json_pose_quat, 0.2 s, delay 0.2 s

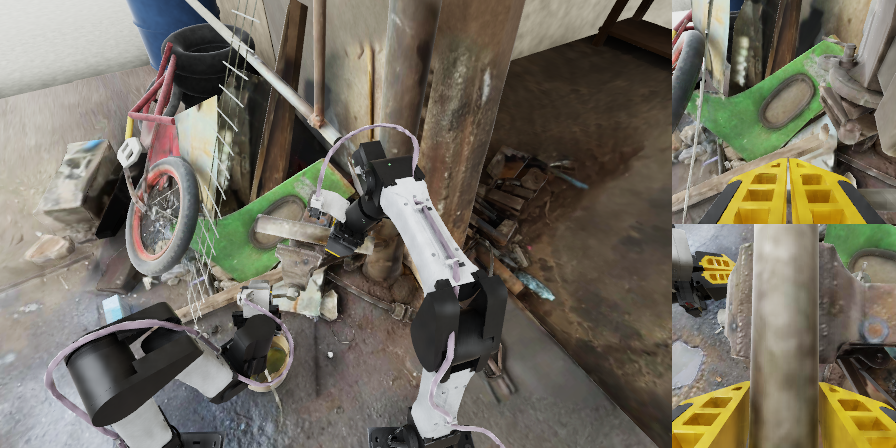R 362 -80 625, 11 51 -85, 97 -24 -2, 39. L 315 94 474, 97 5 -23, 4 -100 -5, 0. Camera -71 -66 1204, 63 -3 -77, -2 -100 1
{"right": {"position": [0.362, -0.080, 0.625], "rotation": [0.173, -0.760, -0.591, -0.208], "gripper": 0.039}, "left": {"position": [0.315, 0.094, 0.474], "rotation": [0.032, -0.785, -0.002, -0.619], "gripper": 0.000}}

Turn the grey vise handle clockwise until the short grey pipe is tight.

{"right": {"gripper": 0.000}, "left": {"position": [0.305, 0.041, 0.437], "rotation": [-0.015, -0.807, 0.029, -0.590]}}
